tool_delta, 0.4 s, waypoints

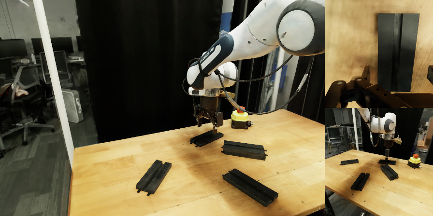R 188 433 843, -1 100 -1, 59 0 -81, 83. Camera 480, -1 35 93, 100 3 0

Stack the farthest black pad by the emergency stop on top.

R503499539500502500501
